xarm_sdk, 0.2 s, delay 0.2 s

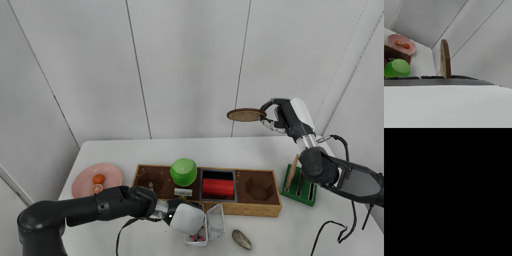R 560 -182 384, 41 89 -22, 78 -21 59, 5, tips -56 140 170, -51 167 164, -41 122 106, -58 127 97, -85 124 93. L 406 38 58, 62 -17 -76, -48 -86 -20, 13, tips -6 136 182, -6 169 178, 5 124 115, 24 129 113, 45 130 116. Camera 13 36 834, 74 -1 -68, -2 -100 -1
right.set_servo_cartesian([560.0, -181.8, 383.6, 110.3, -50.9, 139.5])
right.set_gripper_position(48)
right.move_thumb(-56.1, 139.5, 169.7)
right.move_index(-51.2, 166.9, 163.5)
right.move_middle(-40.7, 122.1, 105.8)
right.move_ring(-58.4, 126.7, 97.0)
right.move_little(-85.2, 123.8, 92.6)
left.set_servo_cartesian([405.9, 38.1, 57.9, -165.6, -37.9, -38.1])
left.set_gripper_position(115)
left.move_thumb(-6.1, 136.1, 182.5)
left.move_index(-5.9, 168.8, 178.1)
left.move_middle(4.7, 123.7, 114.7)
left.move_ring(23.5, 129.5, 112.7)
left.move_little(44.6, 130.0, 116.3)

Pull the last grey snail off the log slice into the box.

right.set_servo_cartesian([547.8, -234.7, 376.0, 121.2, -34.4, 130.8])
right.set_gripper_position(0)
right.move_thumb(-56.2, 139.3, 169.8)
right.move_index(-51.2, 166.7, 163.5)
left.set_servo_cartesian([402.1, 38.2, 47.7, -165.7, -37.5, -38.4])
left.set_gripper_position(29)
left.move_thumb(-6.1, 136.0, 182.5)
left.move_index(-5.9, 169.2, 178.2)
